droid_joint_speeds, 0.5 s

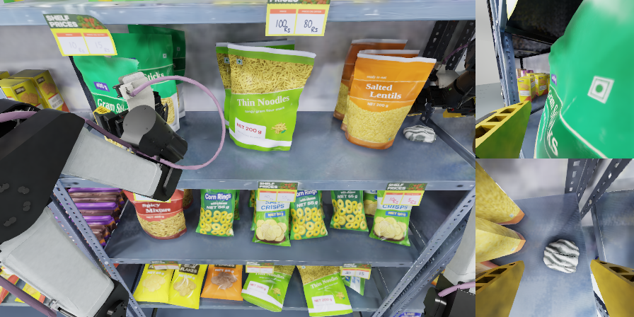R joints -26 129 130 -59 -12 -17, 517 -490 87, 57 -4 -82, -8 -100 -1, 94. L joints -20 87 33 86 -66 27, 351 315 195, 63 74 22, 75 -66 5, 75. Camera -137 47 427, 79 3 -62, 2 -100 -1

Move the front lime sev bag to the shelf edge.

[-0.09, -0.71, -1.27, 0.96, -0.04, 0.23, 0.06, 0.00, 0.00, 0.00, 0.00, 0.00, 0.00, 0.20]
